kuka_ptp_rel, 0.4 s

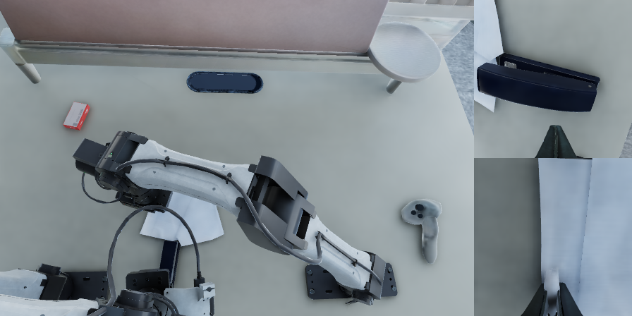R joints 68 143 126 -75 -2 84, 176 131 18, -5 -1 -100, -28 -96 2, 8. L joints -103 80 57 -70 -16 -17, -3 93 97, 28 -2 -96, -96 -7 -28, 0. Camera -2 2 703, 39 -9 -92, -3 -100 8

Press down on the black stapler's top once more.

R: PTP_REL {A1 -3.10, A2 1.07, A3 -0.07, A4 1.44, A5 -0.25, A6 -4.68}
R: GRIP(0.0)
L: PTP_REL {A1 0.00, A2 -0.08, A3 0.02, A4 0.00, A5 0.00, A6 0.00}
